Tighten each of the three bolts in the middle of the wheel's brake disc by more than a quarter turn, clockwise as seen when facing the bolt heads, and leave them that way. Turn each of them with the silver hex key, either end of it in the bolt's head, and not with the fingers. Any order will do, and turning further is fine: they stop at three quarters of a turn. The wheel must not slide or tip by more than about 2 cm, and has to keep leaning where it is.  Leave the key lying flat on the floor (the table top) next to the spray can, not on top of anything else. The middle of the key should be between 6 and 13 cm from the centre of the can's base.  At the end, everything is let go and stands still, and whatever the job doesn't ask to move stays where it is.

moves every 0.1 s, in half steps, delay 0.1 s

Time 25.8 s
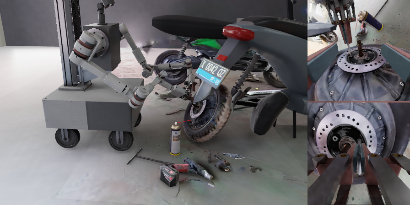C521 R576670705583552518548449428005e476636608 L570668727493543410457580542077e490637814

R500500500527516505495e502498500
R498500502525514506495e500500500
R500500500521512504495e500500500
R500500500519512504495e502498500
R500500500514510503495e502498502
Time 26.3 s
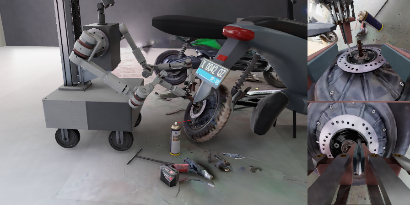C521 R576671705583552519539470413005e476636608 L570668727493543410457580542077e490637814

R500498502510506501495e500500502
Re500500500
Re500500500
hold
hold
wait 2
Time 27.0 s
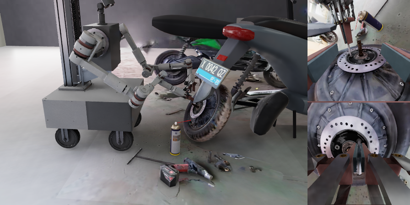C521 R576671705583552519536475410005e477635608 L570668727493543410457580542077e490637814

R500500500481490496495
R500500498463478492495
R498498498478486496495e488510503
R500496498e465532514
R490502499
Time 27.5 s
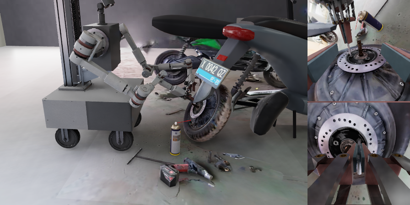C521 R575670705583552519543460419005e477635608 L570668727493543410457580542077e490637814

R488496499
R486492497e463530510
R483490496e453538515
R482498506475482492495
R488498517448460485495
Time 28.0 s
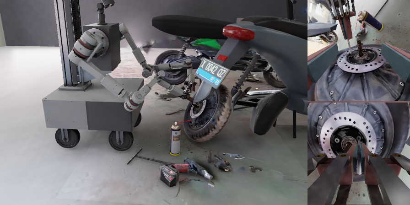C521 R571669705583552519546453425005e471640609 L570668727493543410457580542077e490637814

R492494519434450479495e524480481
R492492521425446473495e521482486
R486500525423446474495
R490502525423446472495
R494502525422446468495e506496495
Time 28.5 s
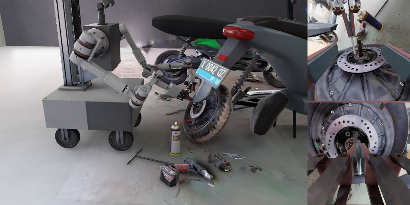C521 R569668710583549525552415493005e477635605 L570668727493543410457580542077e490637814

R490510525422446468496e480520504
R490518523425450469495
R492520523424450465495
R494520519433456469495e473524507
R493522513441464474496e473526507
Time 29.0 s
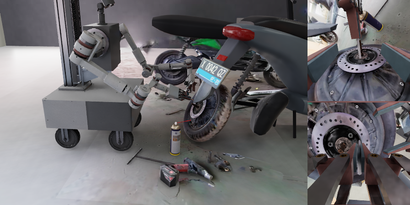C521 R567671717583544534507431572005e477635605 L570668727493543410457580542077e490637814

R497512506470482485496
R496504502496498496495
hold
hold
hold
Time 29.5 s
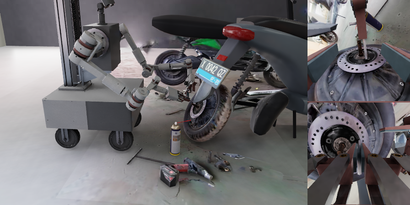C521 R566673718583542535492446584005e473639605 L570668727493543410457580542077e490637814

hold
R502506496e499500494
R503514490502498500495e494504484
R501516488e492504483
R501510490e495502490
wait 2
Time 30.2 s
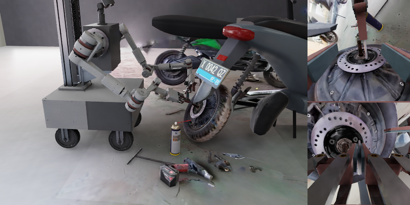C521 R567675716583542536491445583005e472639603 L570668727493543410457580542077e490637814

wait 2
R502504500e500500498
R502510498e498502496
R502512498e496502496
R502506498e498502498
hold
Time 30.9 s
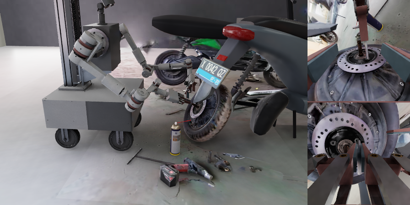C521 R567677716583542536491446583005e472639603 L570668727493543410457580542077e490637814

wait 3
R502504496e499500494
R503510488e497502486
R503510486e495502486
R501506492e497502490
R502502496
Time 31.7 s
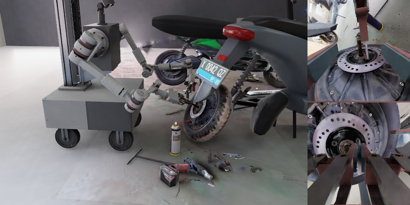C521 R567677715583541537490445583005e471640602 L570668727493543410457580542077e490637814

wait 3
Re500500496
R500502496e499500494
R501504494e499500492
R502502498e499500494
hold
hold
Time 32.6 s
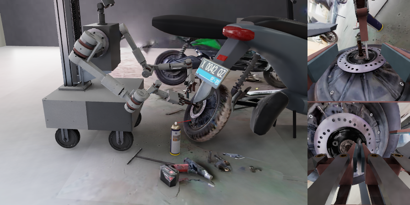C521 R567678715583541537490445583005e471640602 L570668727493543410457580542077e490637814

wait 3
R504502500
Re480516504
Re480516504
R497500508494508505495
R500492516487516509495
R501486526485518512495
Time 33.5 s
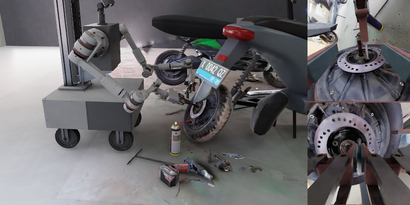C521 R568678715584544532495448585005e470641606 L570668727493543410457580542077e490637814

R500490520493510507495e511490551 Le502498500
R500490520492510505495e509490551
R501494510492508505495
R497492514
hold
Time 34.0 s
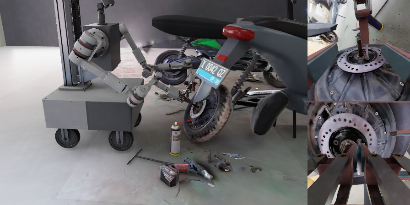C521 R568677718583552518508456589005e473638620 L570668727493543410457580542077e490637814

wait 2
R500500502502500500495e500500500
R500500502504502502495e500500500
R498500500508506501495e498500500
R500500500512508503495e498502498
R500500502517510504495e500500498
R500500500521512504495e500500498
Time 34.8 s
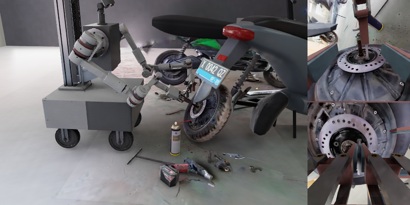C521 R568677718583552518513450586005e473638620 L570668727494543410457580542077e490637814

R500500500522514504495e500502498
R500502500527516505495e498502500
R498502502529518507495e500500500
R500502500531520507495e500500500
R500500502533520507495e500500498
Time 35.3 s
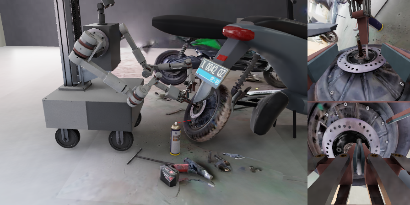C521 R568677718583552518528432568005e473638620 L570668727494543410457580542077e490637814

R500500500535522509495e498502498
R500500500537522508495e498502498
R500500500539522508495e500500498
R500502500539524508495e500500498
R500502500539526510495e500500502
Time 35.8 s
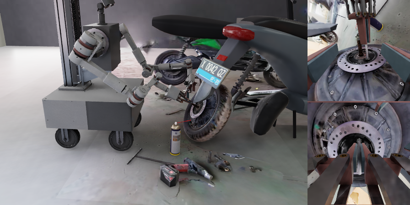C521 R568677717583552518545417533005e473639619 L570668727494543410457580542077e490637814

R498500502541526510495e500500502
R500500502543526508495e498502500
R498502502541524508495e498502498
R498502500541524510495e500500500
R500500500541526510495e500500500
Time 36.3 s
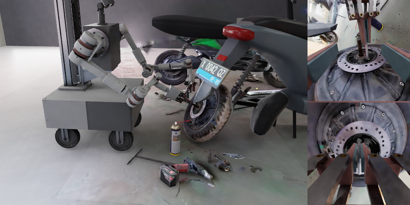C521 R568678717583552518554417487005e472639620 L570668727494543410457580542077e490637814

R500500500539526510495e500500502
R500500502539524508495e500500500
R500502502539524508495e498500500
R500502500537522508495e498502500
R498500500535522509495e500500500
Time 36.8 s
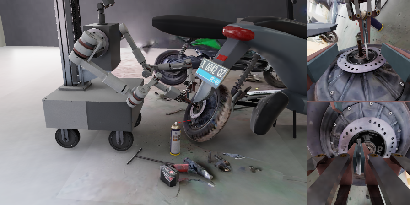C521 R568678718583552518553435445005e472639620 L570668727494543410457580542077e490637814

R500500500533520507495e500500500
R500500502533520507495e500500500
R498502500529518507495e500500502
R500500500527516505495e498500500
R500500500523514506495e500500500
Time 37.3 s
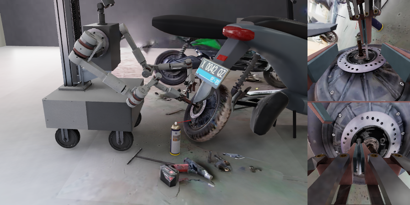C521 R568678718583552518543461418005e472639620 L570668727494543410457580542077e490637814

R500500500521514506495e500500502
R500500500519512504495e500500502
R500502502514508503495e500500500
R500500500510506501495e500500500
R500500500506504501495e500500500
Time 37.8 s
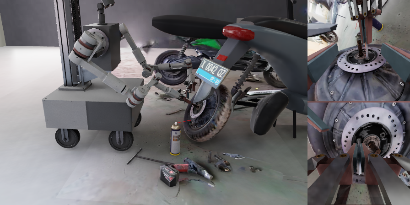C521 R568678718583552518536475410005e472639620 L570668727494543410457580542077e490637814

Re500500500
hold
hold
hold
hold
R500500500481488496495
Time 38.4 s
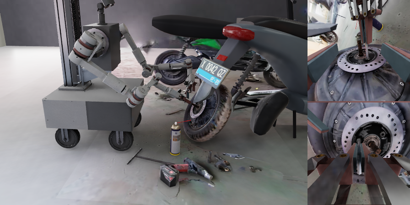C521 R568678718583552518535475410005e472639620 L570668727494543410457580542077e490637814

R500500500463476492495
R500498498477486494495e486510503
R500496498e473522509
R492500497
R492494497
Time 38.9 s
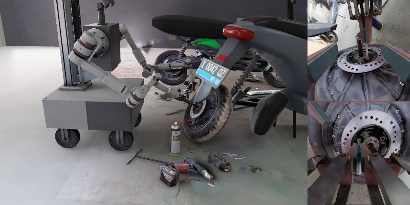C521 R567678718584552518542460419005e471639620 L570668727494543410457580542077e490637814

R488490499
R492494499e509494493 Le502498500
R490494499
R489500491473480493495
R487508489448460485495
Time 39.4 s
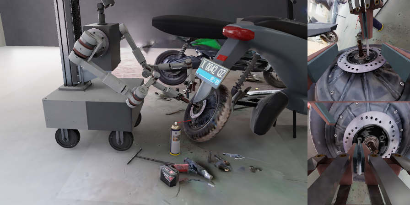C521 R564677717583552520547453425005e472639616 L570667727494543410457580542077e490637814

R490510479433452477495e490510461
R491512475425448475495e472522461
R493514471423448476495
R499510468423446472495
R507506467423446470495e481512452
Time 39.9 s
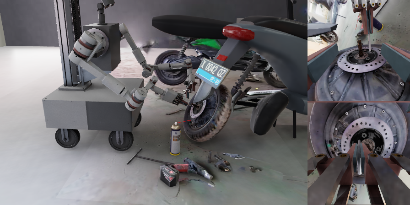C521 R562679712584549526552415494005e471640607 L570667727494543410457580541077e490637814

R511506467425450469496e479510456
R511506469424450467495
R513504473422450466495
R514502475431458469495e487504467
R512502479441464472495e483506474
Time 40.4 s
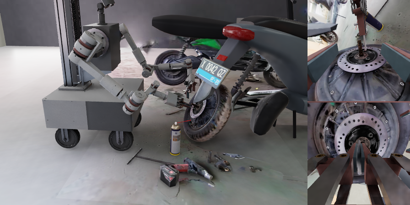C521 R565680705583544533508431572005e469640595 L570667727494543410457580541077e490637814

R507502487470480485496
R501502494
hold
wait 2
R500504496e498500496
R499512492502498500495e493502489
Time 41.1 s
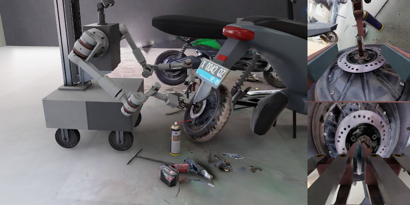C521 R566680702583543535492447584005e468640592 L570667727494543410457580541077e490637814

R499514490e491502487
R499508492e495502492
hold
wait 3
R502504498e498502498
R505512493e496502496
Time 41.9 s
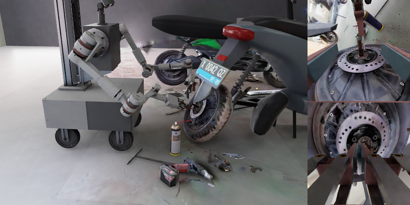C521 R566682702583542537491446583005e467641590 L570667727494543410457580541077e490637814

R505514491e498502496
R502508496e498500496
hold
hold
hold
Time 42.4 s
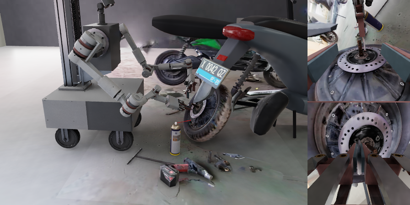C521 R566683701583542537491446583005e466641589 L570667727494543410457580541077e490637814

hold
R501506494e498502496
R505512485e495500490
R506514483e495500488
R503508490e497500494
R502504496
hold
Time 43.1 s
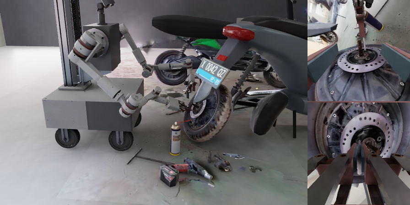C521 R567684699583541538490445583005e465641588 L570667727494543410457580541077e490637814

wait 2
Re498500498
R502502496e500500496
R501504494e500498496
R500502496e500500496
R500502496
R502504496
hold
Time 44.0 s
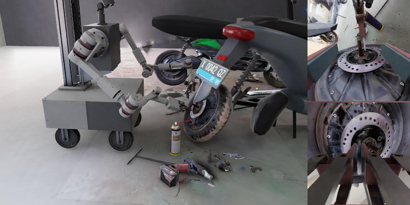C521 R567685699583541538490445583005e465641589 L570667727494543410457580541077e490637814

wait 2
R502502500
R504502500
R502502498e479516506
Re479516506
R501498506494510505495
R502492516487518509495
R500492518493510507495e516498543 Le502498500
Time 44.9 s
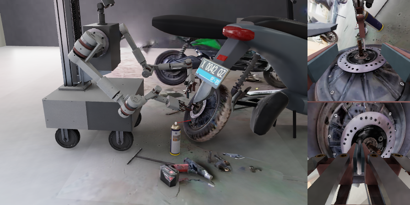C521 R567684700584545532495448585005e464643593 L570667727494543410457580541077e490637814

R502492518492510505496e517496545
R504492518487518509495
R500490520493508507495
R499494510
hold
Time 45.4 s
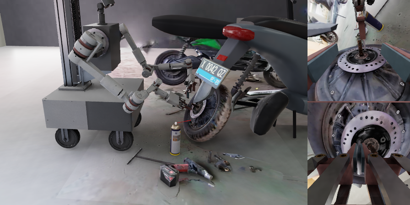C521 R568684702583552519508455589005e469642605 L570667727494543410457580541077e490637814

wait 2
Re498500500
R500500500504502500495e498500500
R500500500508506501495e500500500
R500500500512508503495e500500502
R500500502517510504495e500500500
R500502500521512504495e500500500
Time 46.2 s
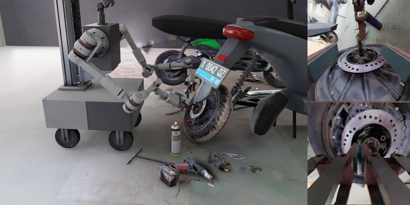C521 R568684702583552519512449585005e468642605 L570667727494543410457580541077e490637814

R500500500522514504495e500500498
R498500500525516506495e500500500
R498500502529518507495e500500500
R500502500531520507495e500500500
R500500500533520507495e500500498
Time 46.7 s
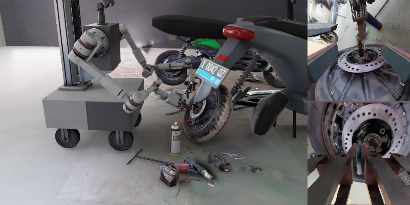C521 R568684702583552519528432568005e469642605 L570667727494543410457580541077e490637814

R498500502535522507495e500500498
R500500500537522508495e500500500
R500502500539522508495e500500498
R500502500539526508495e500500500
R498500502539526508495e502500502
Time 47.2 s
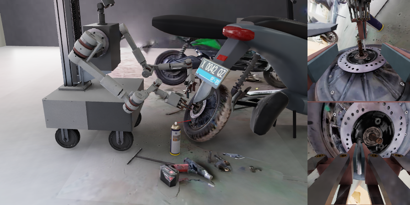C521 R568684702583552519545417533005e469642605 L570667727494543410457580541077e490637814

R498500502541524510495e500500498
R498502500541524510495e500500498
R500502500541526508495e500500500
R500500500541526508495e500500500
R498500500541526510495e502500500
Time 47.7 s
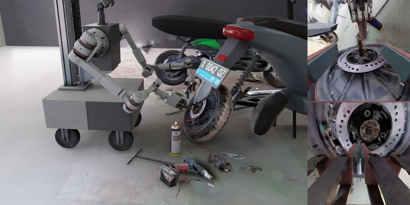C521 R567685702583552518555417487005e469642605 L570667727494543410457580541077e490637814

R500500500541526510495e502500500
R500502502539524508495e500500500
R498502502539524508495e500500500
R498500500537524508495e500500498
R500500500535522507495e500500498
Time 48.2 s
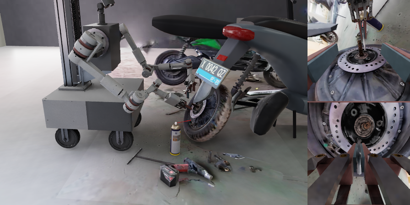C521 R567685702583552518553435445005e469642605 L570667727494543410457580541077e490637814

R500502502533520507495e500500498
R498502500531518507495e500500498
R498500500531518507495e500500498
R500500500527518505495e500500500
R500500500523514506495e500500502
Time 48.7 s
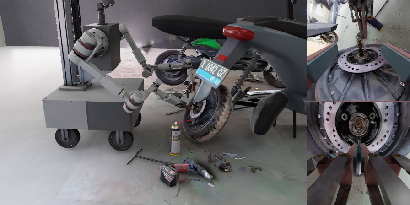C521 R567685702583552519543461418005e469641605 L570667727494543410457580541077e490637814

R498500502521512504495e500500498
R500500500518512502495e500500500
R500500502514508503495e500500500
R500500500510506503495e500500500
R500500500506504501495e500500500
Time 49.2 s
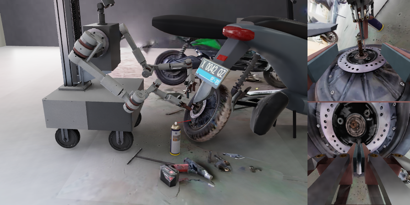C521 R567685702583552519536474411005e469641605 L570667727494543410457580541077e490637814

Re500500500
hold
hold
hold
hold
R500498500481488496495
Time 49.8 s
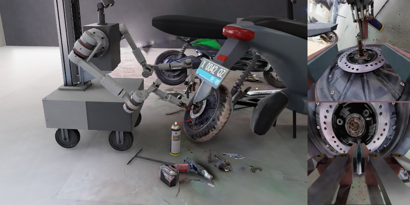C521 R567685702583552519535476410005e469641605 L570667727494543410457580541077e490637814

R502498498463478492495
R502498498477486494495e486510503
R498496500e476520504
R492498499
R490496499
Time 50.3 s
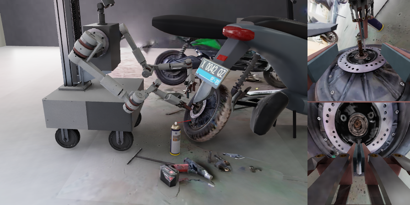C521 R567685702583552519543460419005e469642604 L570667727494543410457580541077e490637814

R487492495
R483490496
R466478485502494500495 L497492510
R449468477504490500495 L492484523
R434462448506478499495 L489476533
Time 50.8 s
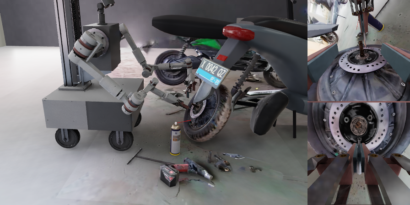C521 R560681700583552521545461420005e466642597 L570666727494543410457580541077e489637815

R423456431510466499495 L486470542
R424466407510466499495e420480325 L486468544
R426474403510466499495e405468331 L486468544
R425494399512466501495 L490474537
R427506397510466499495 L491480531
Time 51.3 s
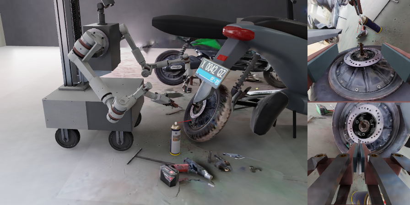C521 R539672683571548552569470434005e451636560 L566658737493543410457580541077e487637822

R431534396508468499495e405428377 L496488517
R434552404508466499495e380468422 L500498504
R445580413512470503495
R468556441512478501495e399530498
R472578422518472496495e365568534
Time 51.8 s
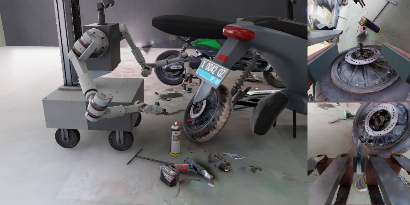C521 R521680668551546573586474456005e432626538 L566656741494543410457580541077e486637824

R473616416518474496495e362588562
R471640414521474494496e370598583
R474656426523482492495e387600600
R476664438521492492495e412594607
R479666456516500494495e445584610
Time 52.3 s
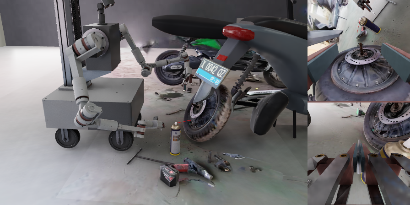C521 R516703657539543582592475470005e417638547 L566656741494543410457580541077e486637824

R492650479508504499495e486566600
R494608501
R502576504
R502540500
R502510502
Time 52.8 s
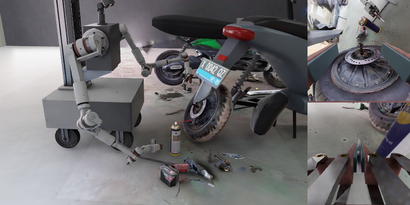C521 R513734653539538584592476468005e413652568 L566656741494543410457580541077e486637824

hold
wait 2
R500506500
R500512500
R500522500
R500528502
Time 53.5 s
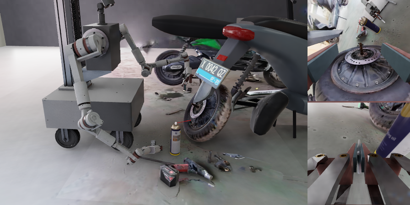C521 R513736653539538584592476468005e414652570 L566656741494543410457580541077e486637824

R500524502
R500516502
R500506500
R500502500
hold
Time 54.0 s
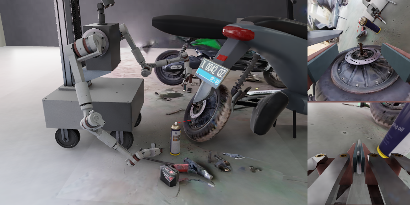C521 R514740653539538584592476468005e415654573 L566656741494543410457580541077e486637824

hold
R502500500500500498540
R502500500500500498540
R500500500500500500539
R498500500500500500520
